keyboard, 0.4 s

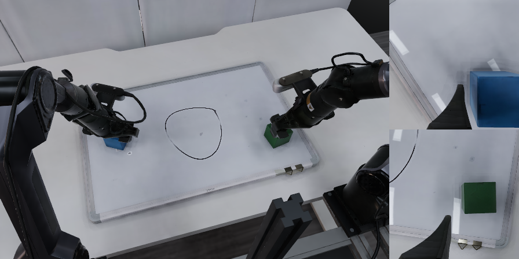R 239 658 490, -14 94 30, 91 0 42, 98. L -209 721 506, 10 94 32, 97 -1 -26, 70. Camera 774, 0 81 58, 100 0 0

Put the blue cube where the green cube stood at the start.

L> a5 r56 s19 z29
